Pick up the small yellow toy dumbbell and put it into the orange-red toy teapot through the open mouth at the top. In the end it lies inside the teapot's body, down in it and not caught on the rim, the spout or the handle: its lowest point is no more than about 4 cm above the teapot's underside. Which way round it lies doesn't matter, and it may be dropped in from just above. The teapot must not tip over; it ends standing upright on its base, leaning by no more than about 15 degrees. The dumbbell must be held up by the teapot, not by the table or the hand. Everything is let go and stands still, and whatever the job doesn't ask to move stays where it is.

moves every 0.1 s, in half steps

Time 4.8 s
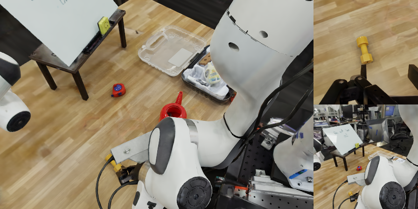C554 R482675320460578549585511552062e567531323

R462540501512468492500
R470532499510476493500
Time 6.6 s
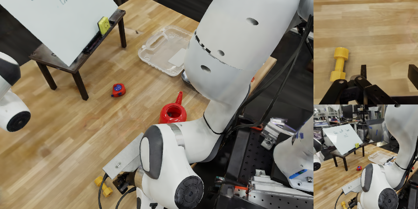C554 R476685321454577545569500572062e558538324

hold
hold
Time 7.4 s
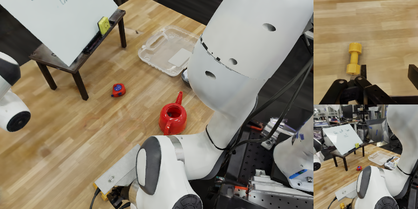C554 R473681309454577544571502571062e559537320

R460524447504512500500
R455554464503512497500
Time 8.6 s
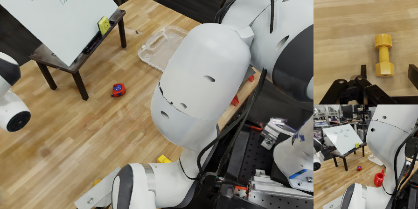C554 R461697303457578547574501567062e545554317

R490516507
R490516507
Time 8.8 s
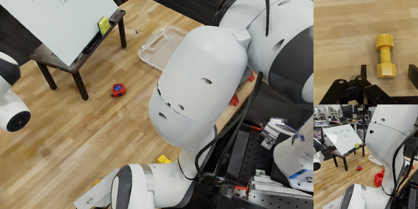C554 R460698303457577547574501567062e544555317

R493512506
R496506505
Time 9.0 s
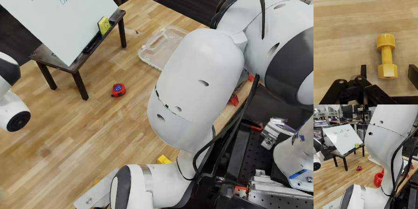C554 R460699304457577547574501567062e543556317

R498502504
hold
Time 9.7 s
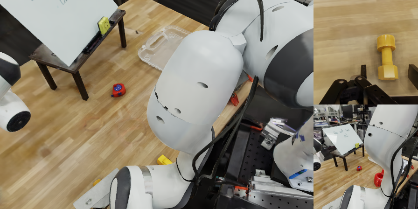C554 R459699304457577548575500567062e543556316

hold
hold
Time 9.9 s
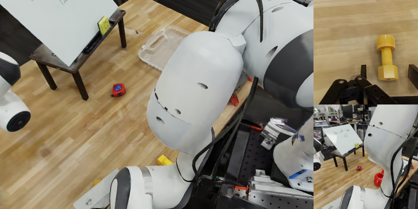C554 R459699304457576548575500567062e543556316

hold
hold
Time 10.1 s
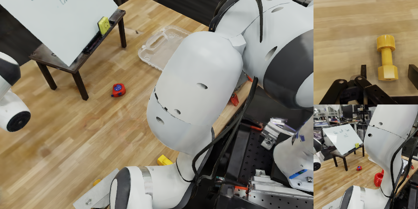C554 R459699304457576548575500567062e543556316

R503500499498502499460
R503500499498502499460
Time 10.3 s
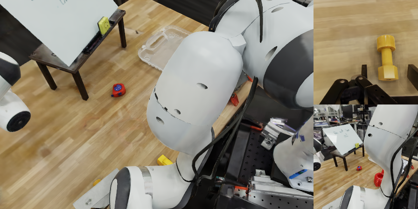C554 R459699304457576548575500567055e543556316

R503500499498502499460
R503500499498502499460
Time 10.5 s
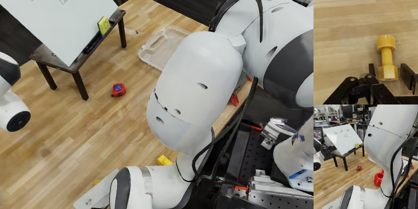C554 R459699304457576548575500566035e543556316

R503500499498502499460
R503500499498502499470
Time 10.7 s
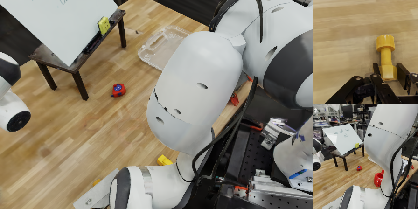C554 R459699304457576548575500566028e543556316

R503500499500502500472
R503500499500500500472
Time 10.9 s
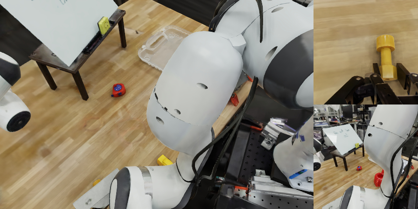C554 R459699304457576548575500566028e543556316

R502500501500500500472
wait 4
R506456505486504492490
R511412509474506484490
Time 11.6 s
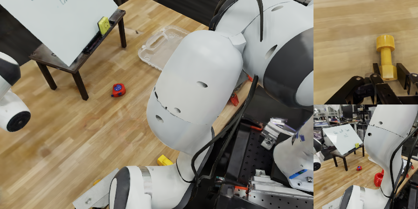C554 R460699304458577548576500565028e543556317

R521374522462506477490
R529348537459504475490
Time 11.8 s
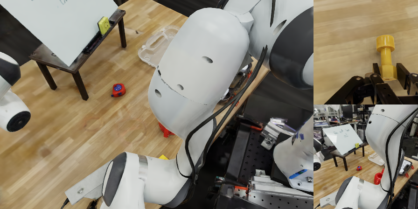C554 R459691305467585541579502561028e547550323

R549348557456502476490
R568362568456500476490
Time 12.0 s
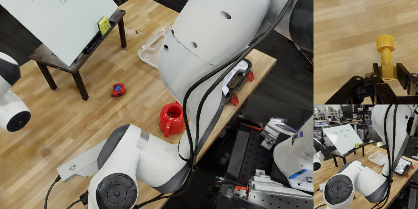C554 R460683307472590534581503559028e552544328

R585384575456500476490
R592400583456500476490
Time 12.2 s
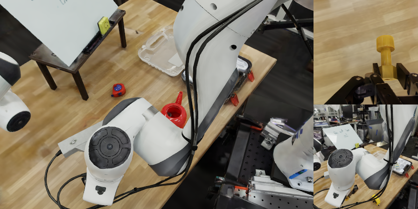C554 R466673314482596520583504556028e561536335

R588420581461500480490
R583436579465500484490
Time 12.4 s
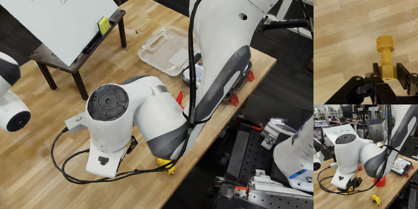C554 R472667321489599509584505554028e568532340

R574448570473500488490
R570458569474500489490
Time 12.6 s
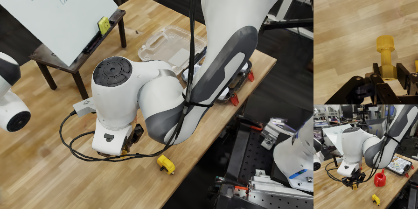C554 R476664326493600500585506552028e573529342

R569462570475500487490
R570464578476500485490
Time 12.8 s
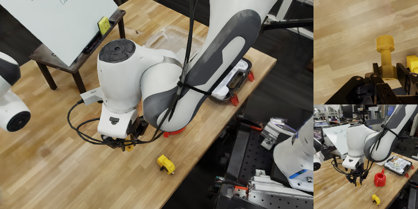C554 R481663330497600492586507550028e577528344

R571466582476500485490
R568470583478502486490
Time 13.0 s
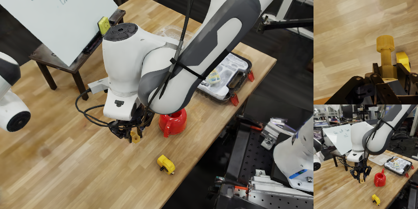C554 R486661336502599484587506548028e581527346

R568474583478502486490
R547478561484500491490
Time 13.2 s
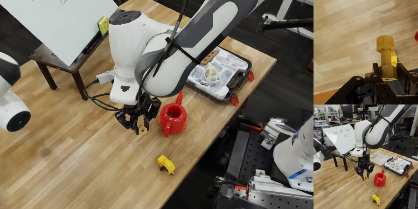C554 R491660342505597478588506546028e583526348

R546480560484500491490
R545480562481500489490
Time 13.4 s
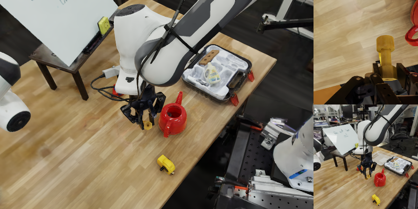C554 R495660345508596473589505545028e585526350

R550480570477500488490
R551484582473502486490
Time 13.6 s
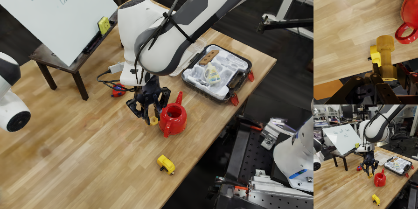C554 R500659350512594468589504544028e586526351

R548490587469504486490
R542496582469504486490
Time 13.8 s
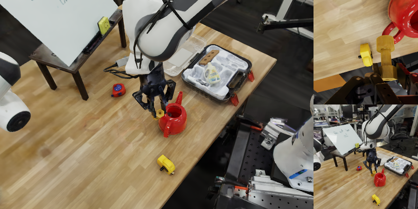C554 R505659356516591462590502543028e587527355

R539502579466506487490
R534506570466504487490
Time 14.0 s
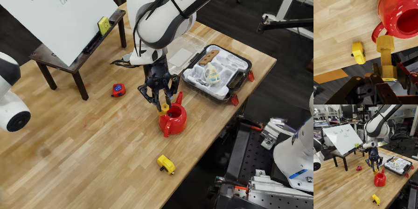C554 R509659361519587454591501541028e587530360

R529506563470504489490
R518506552477502492490
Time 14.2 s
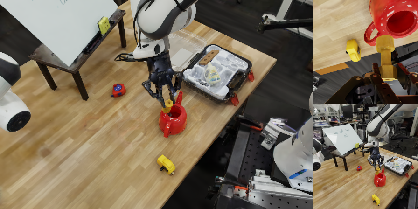C554 R512660364521583449592501539028e588532364

R514506548481502494490e501544562
R512504542484500493490e501542555
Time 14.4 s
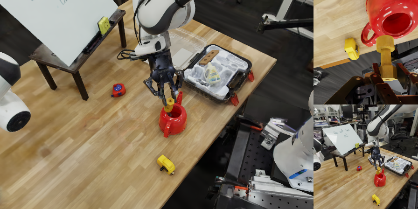C554 R514661367522579443593501537028e588535369

R512504541485498493490
R511506540489498495490
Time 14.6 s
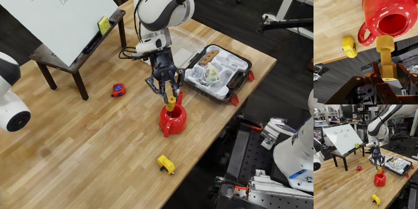C554 R515661368523576439593501537028e588538372

R508506536491498496490
R510506535494498495490
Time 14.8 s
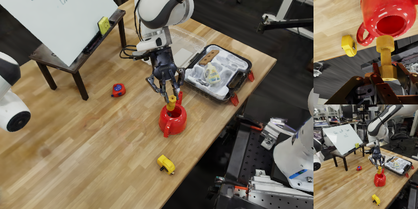C554 R515661369523574437593502536028e588540374

R510506535494498495490
R514508537494498493490
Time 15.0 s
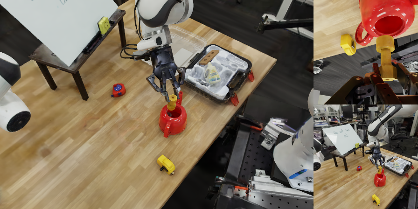C554 R516661370524572435593501536028e588541376

R510508535496498494490e501526527
R508508530e501522522
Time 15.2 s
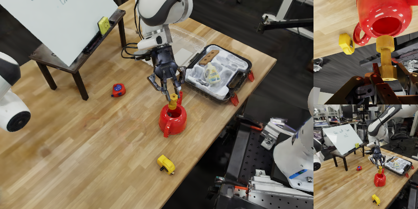C554 R517661371525571434593501536028e588542377

R504506526
R502502521
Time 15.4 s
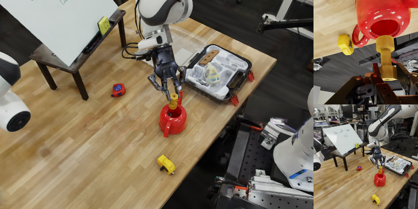C554 R517662372525570433593501536028e588544379

R501500518
R501498518
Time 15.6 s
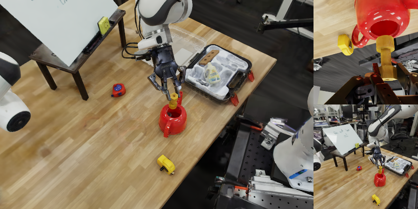C554 R517662372526570433593501536028e588544379

R502498516
R501500512
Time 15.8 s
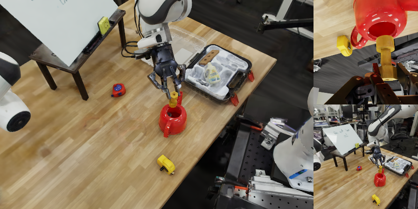C554 R517662374526570434593500537028e588544379

R502502505
hold
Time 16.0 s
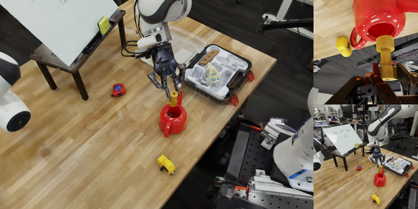C554 R517662374526571434593500537028e588544379

hold
hold
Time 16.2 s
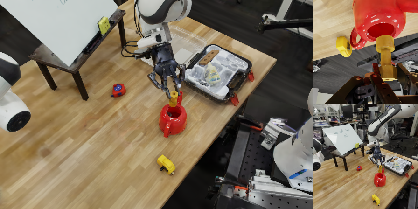C554 R517662374526570434593500537028e588544379

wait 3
R502502490
R505502480
R504514477
R504524476
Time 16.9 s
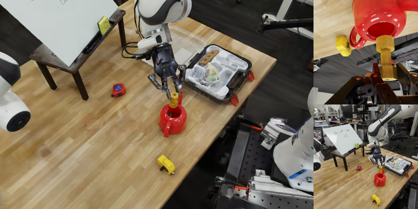C554 R518663373527570434593499537028e588544380

R502540481
R498550486
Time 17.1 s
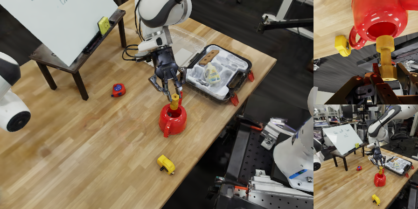C554 R518664372527569433593499537028e588545380

R498554490
R499552493
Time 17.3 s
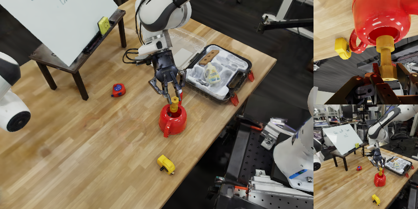C554 R518666371527569433593499537028e588546381

R498546495e499520517
R497538497e501516513
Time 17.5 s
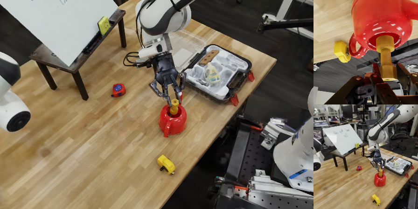C554 R518669371527569433593499537028e587548382

R496534498
R495528498
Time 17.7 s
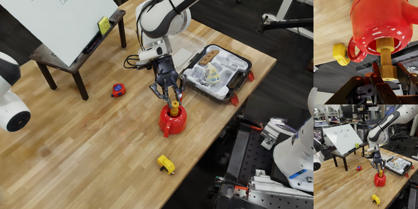C554 R518672371528569433593499537028e587550384

R494526499
R494524499
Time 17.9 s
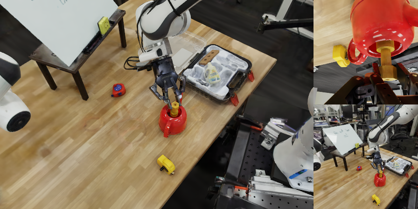C554 R518673371528569433593499537028e587550384

R494520499503502503522
R495514502503502503522
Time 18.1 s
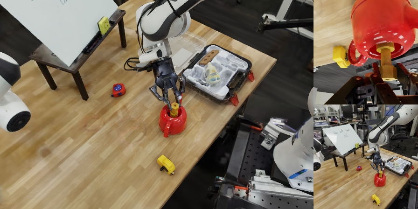C554 R518674371528569433593499537031e587551385

R495512502503502503522
R495510502503502503515
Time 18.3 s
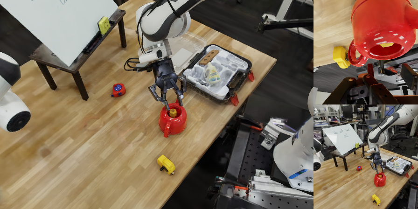C554 R518674371527569433593499537047e587551385

R495510502503502503506
R497508501
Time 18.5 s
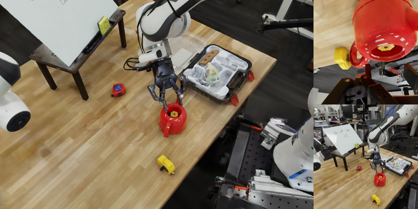C554 R517675371526570434593500537050e587551385

R500506500
R503504499
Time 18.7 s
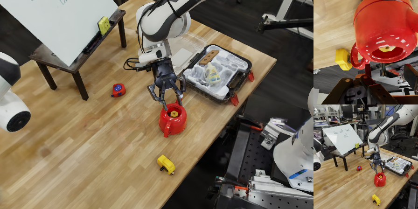C554 R517675371526570434593500536050e587551385

R503502497
R503502497
